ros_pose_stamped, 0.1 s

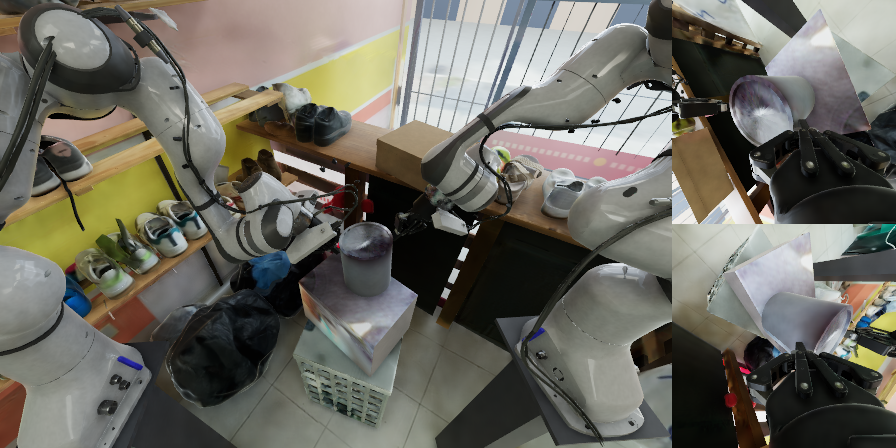R 369 -202 -12, 0 59 -81, -27 78 56, 0. L 336 -16 -21, 12 -54 -84, -18 82 -55, 0. Camera -235 0 624, 73 -3 -69, -6 -100 -2
right_pose: {position: {x: 0.3694, y: -0.2017, z: -0.0124}, orientation: {x: -0.131, y: 0.942, z: 0.305, w: 0.043}}
right_gripper: {position: 0.0000}
left_pose: {position: {x: 0.3359, y: -0.0164, z: -0.0209}, orientation: {x: -0.103, y: 0.953, z: -0.284, w: 0.032}}
left_gripper: {position: 0.0000}

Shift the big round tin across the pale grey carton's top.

right_gripper: {position: 0.0004}
left_pose: {position: {x: 0.3363, y: -0.0160, z: -0.0209}, orientation: {x: -0.101, y: 0.953, z: -0.284, w: 0.032}}
